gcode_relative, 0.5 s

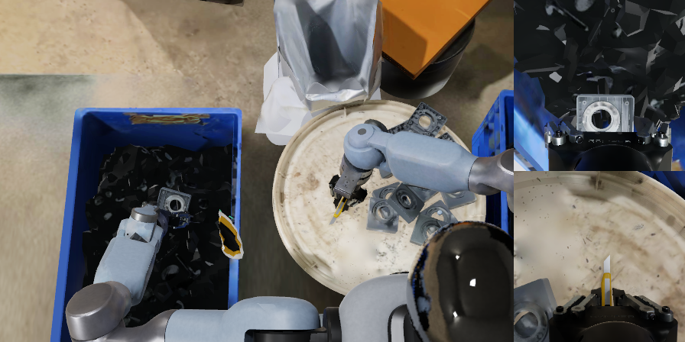R 416 42 6, -15 9 -99, 50 87 0, 16. L 432 474 -39, 51 -12 -85, 28 96 3, 80. Camera -153 253 1718, 36 0 -93, 0 -100 0

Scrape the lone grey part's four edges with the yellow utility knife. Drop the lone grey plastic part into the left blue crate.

T1 G91 G1 X1.0 Y-1.4 Z0.1 A0.0 B0.5 C-0.1 S38.5
T2 G91 G1 X0.0 Y-0.2 Z-0.3 A0.0 B0.0 C0.0 S102.9
